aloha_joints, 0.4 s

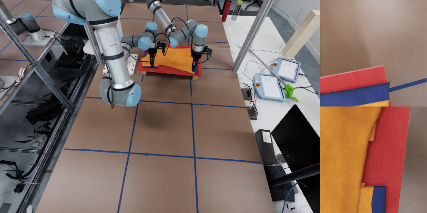R joints 19 -61 116 -102 103 74, 284 -125 119, -1 0 -100, 3 -100 0, 32. L joints -36 -180 -22 -110 -115 -51, 605 -160 123, 1 -3 -100, -24 -97 3, 33. Camera 400 -1130 979, -3 57 -82, 100 6 0
[-0.636, -3.139, -0.392, -1.914, -2.009, -0.888, 0.37, 0.337, -1.071, 2.020, -1.779, 1.790, 1.294, 0.37]

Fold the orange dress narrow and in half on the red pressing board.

[-0.636, -3.170, -0.348, -1.896, -2.004, -0.876, 0.38, 0.337, -1.070, 2.028, -1.788, 1.787, 1.294, 0.38]
